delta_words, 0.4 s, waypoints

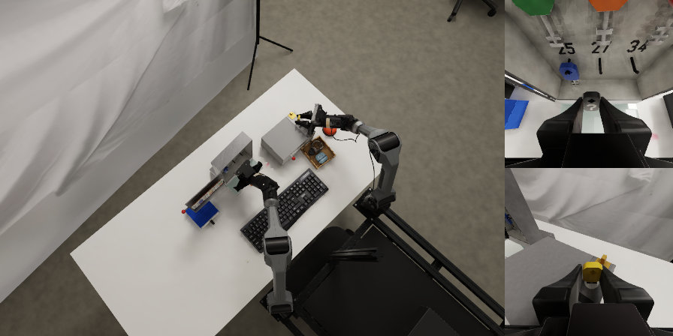R 205 1313 622, -88 39 27, 30 1 96, 25. L -68 1337 370, -54 72 44, 67 5 74, 25. Camera 1434, -1 96 28, 100 1 0

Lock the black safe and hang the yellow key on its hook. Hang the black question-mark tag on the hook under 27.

R right 0 tipaway 0 close 25 L right 4 up 28 away 15 tipaway 4 cw 1 tipleft 1 close 11
